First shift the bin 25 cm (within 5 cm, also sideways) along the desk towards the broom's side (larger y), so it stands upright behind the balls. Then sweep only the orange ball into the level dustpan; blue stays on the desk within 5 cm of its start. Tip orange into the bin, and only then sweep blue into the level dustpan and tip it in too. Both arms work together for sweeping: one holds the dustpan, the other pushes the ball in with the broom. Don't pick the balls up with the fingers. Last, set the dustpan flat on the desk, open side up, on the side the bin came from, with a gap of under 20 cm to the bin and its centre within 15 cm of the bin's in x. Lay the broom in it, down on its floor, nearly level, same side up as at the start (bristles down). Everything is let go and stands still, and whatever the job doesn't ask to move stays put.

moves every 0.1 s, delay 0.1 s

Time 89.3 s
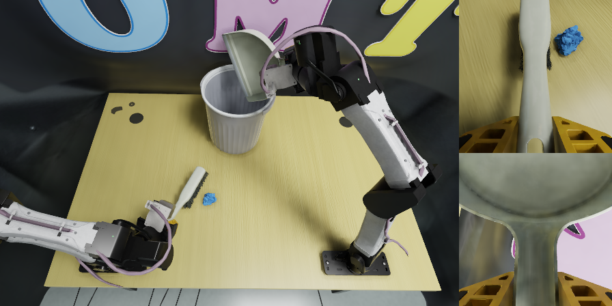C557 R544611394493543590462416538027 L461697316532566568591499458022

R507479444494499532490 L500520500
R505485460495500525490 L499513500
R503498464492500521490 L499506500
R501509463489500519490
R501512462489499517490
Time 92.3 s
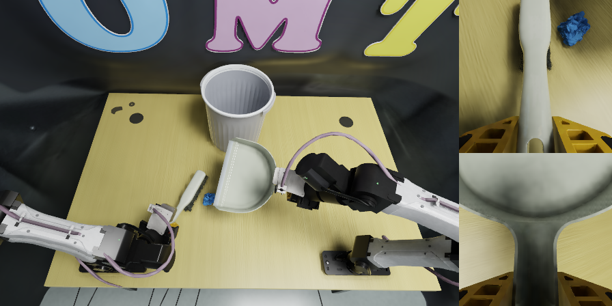C557 R546667330466583543521462590027 L460703316531566568591500458022

R501525480488506508490
R502533478486507507490
R502525481488505506490
R500524482488505506490
R499526481488506506490
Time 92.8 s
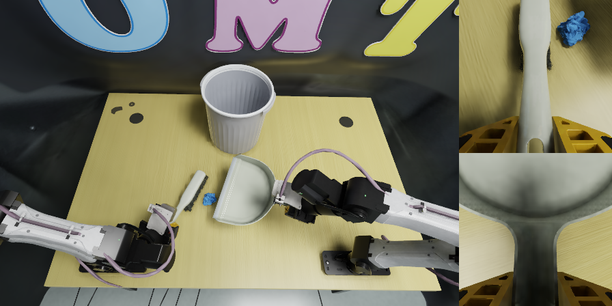C557 R547680324465587534529475592027 L460703316531566568591500458022

R500534479486507506490
R500526482488505505490
R498524484489505505490
R495522487490505505490
R496524487490504504490
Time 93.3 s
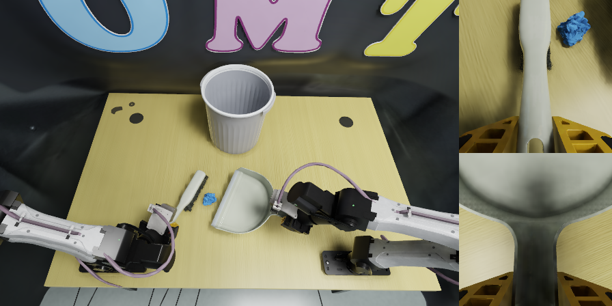C557 R546693319463589526537488592027 L460703316531566568591500458022

R498523487490504502490
R498517489492502502490
R497514492494501502490
R495511495496501501490
R496510496496500501490
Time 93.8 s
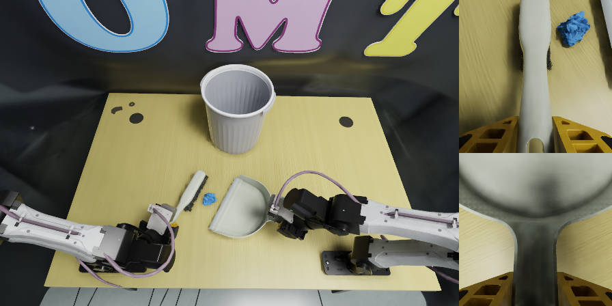C557 R545701316462590521542496591027 L460703316531566568591500458022

R496509496497500501490
R497508496497500501490
R497509497
R497509497
R498507496
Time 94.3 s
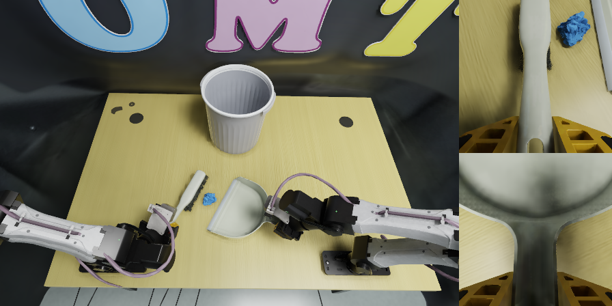C557 R543704317462590521543497590027 L460703316531566568591500458022

R501505495
R503504495
R503504496
R503504495
R503504496
R503503496
R503503496
R503503496
R503503496
R502503496
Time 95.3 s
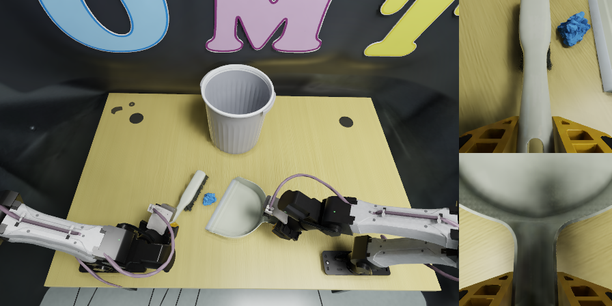C557 R542705317461590521543498590027 L460703316531566568591500458022

R502502497
R502502497
R501502497
R500501497
R500501498
R500501498
R500501498
R500501498
R500501498
R500501498
R500501498
R500501498
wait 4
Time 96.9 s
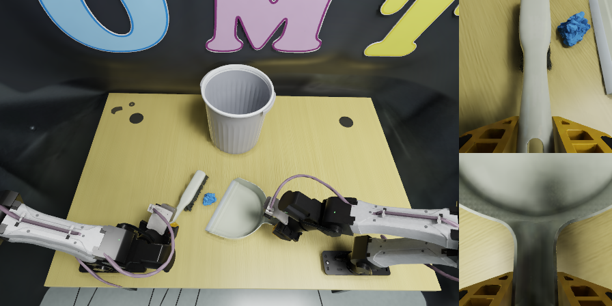C557 R543705316461590519543500590027 L460703316531566568591500458022

hold
R499499502
R499499502
R500499502 L509500496500499498490
R500499502 L518499493500498496490
R499499502 L524498490500498497490
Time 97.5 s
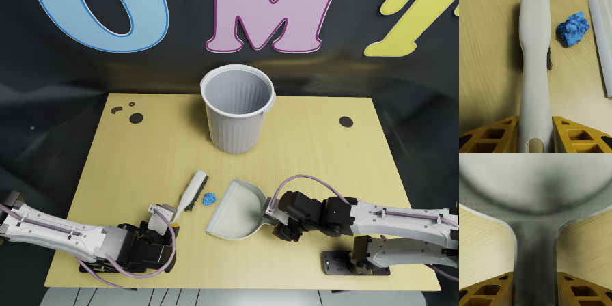C557 R543706316461590518542500591027 L461704315531566568591501458022

R499499502 L528493489499498496490
R500499502 L531492487498499496490
L531493486497500496490
R500499502 L531492485497501497490
R499499502 L531492484498501497490
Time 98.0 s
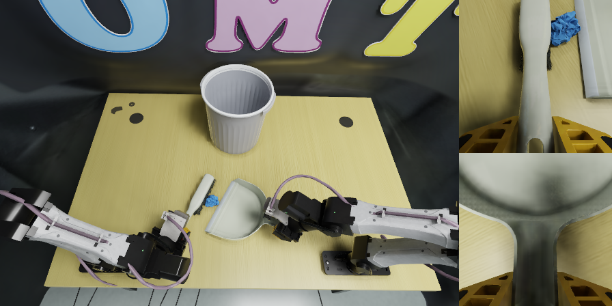C557 R543706316461590518542500591027 L470705312528566570591504459022

R500499502 L532490484498501497490
L532489485498500496490
R500499502 L524489489498500496490
R499499502 L521491490498500497490
R499499502 L520492491
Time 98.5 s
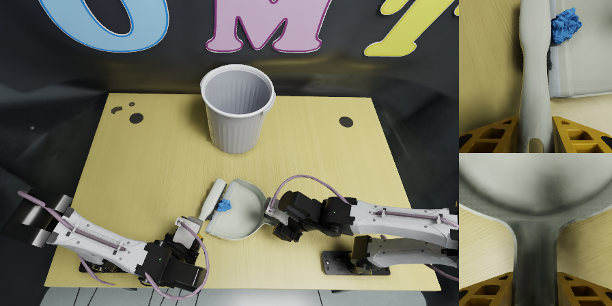C557 R543706316461590518542500591027 L479703308529566569591503459022

R500499501 L522493490
L516493491
L514493492
R499499501 L514493493
R499498501 L515494492
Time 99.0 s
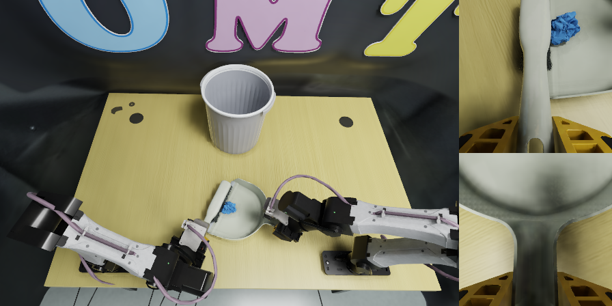C557 R543706316461590518542500591027 L484703306529566569591503459022

L515494492
R499498501 L515494492
R499498501 L515494492499501499490
R499498501 L512494493
R499498501 L509494495
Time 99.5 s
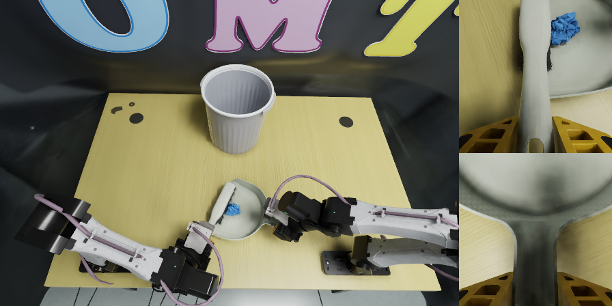C557 R543706316462590518542499591027 L487703304529566569591503459022

R499498501 L507494496
R499498501 L507494496
R499498501 L507494496
R499498501 L507494496
R499498501 L506496496
R499498501 L503498497
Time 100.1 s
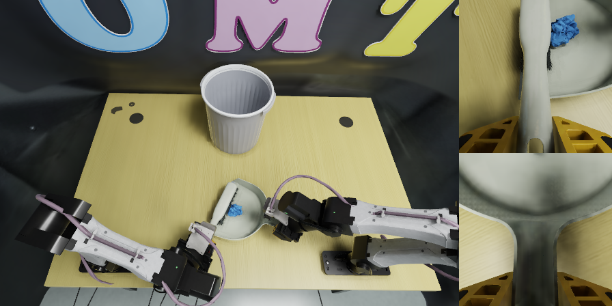C557 R543706316462590518542499591027 L488702303530566569591502458022

hold
hold
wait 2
L491490506500501499490
L482480511501501499490
L481479512
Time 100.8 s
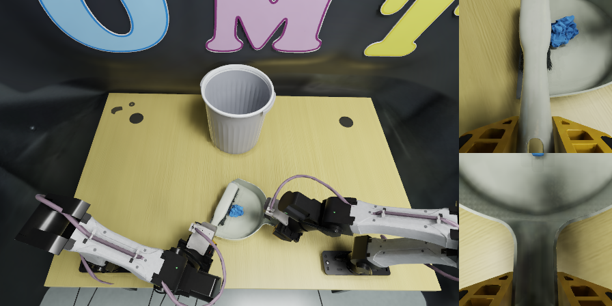C557 R543706316462591518542499591027 L488700303531566568591501458022

L472489517
L462502522501500503490
L456505525501500505490
R499486506504499501490 L455503523501500504490
R498473510509498501490 L455504521501501504490
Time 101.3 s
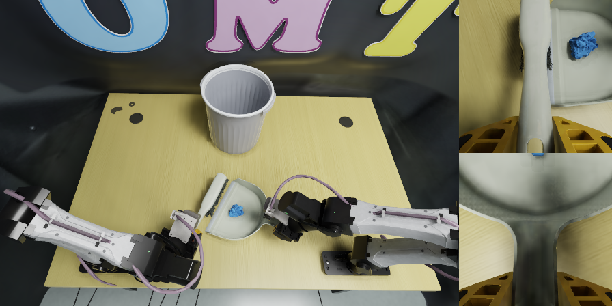C557 R543705315462591518542499591027 L477694309533566568591498458022

R496464514512496502490 L456504520501501504490
R492454520517495504490 L470505514501501504490
R491449523519494505490 L483507507501502504490
R493448524521494504490 L491509503501502505490
R494459520518494503490 L492511503500501505490
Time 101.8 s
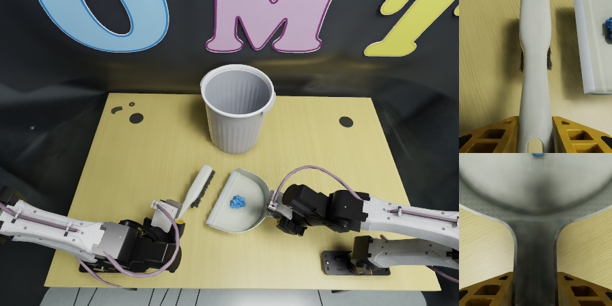C557 R544693319462589527541490591027 L467692314534565568591497458022

R496459520518495502490 L492509503500500504490
R498457521518495501490 L492509503500500504490
R497450523520495501490 L495506502
R497457521518496502490 L497503501
R498458522518497501490 L499501501
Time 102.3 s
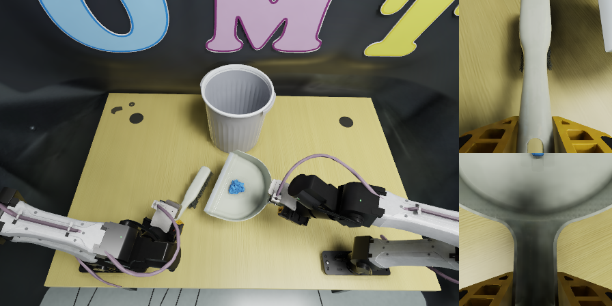C557 R543679325460583539537476590027 L465695315531566568591501458022

R501457524518498500490
R500450527519498500490
R500459525517499500490
R502462527517500498490
R503463529516501496490
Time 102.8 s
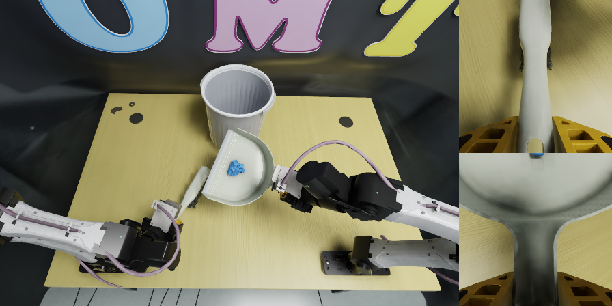C557 R542664331458575551535462585027 L465695315531567568591501458022

R503457533518502496490
R502464528515501497490
R504467529515502495490
R504466532515503494490
R504461536516504494490
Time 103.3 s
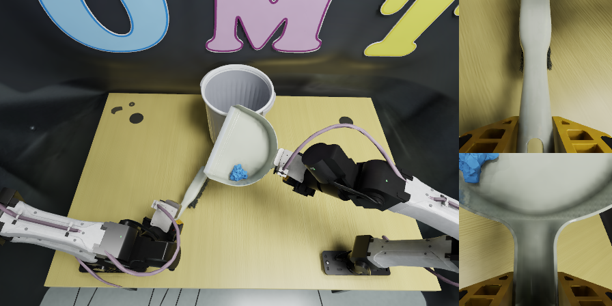C557 R543652340461568562536449578027 L465695315531567568591501458022

R505467530514503495490
R506468530514503494490
R506467533515504492490
R506462538516505492490
R506469531513504493490
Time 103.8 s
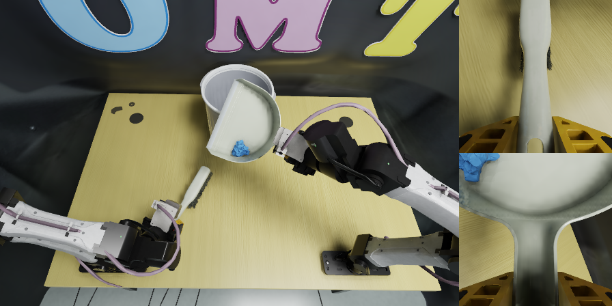C557 R544640351468561572536438569027 L465695315531567568591501458022

R507469531513505492490
R506466534514505492490
R507463539515506490490
R508470532513505491490
R507470532513504490490
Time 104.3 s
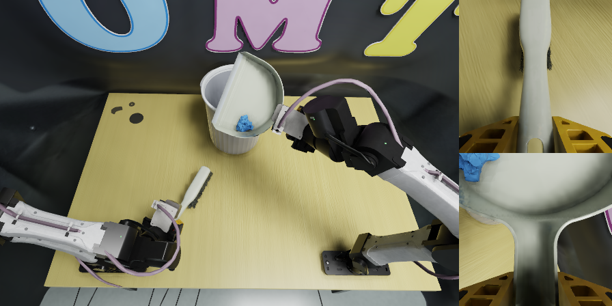C557 R545630362477554581535427559027 L465695315531567568591501458022

R508468535513504487490
R508464540514505486490
R507465542514504480490
R507467541514503476490
R505470537512501472490
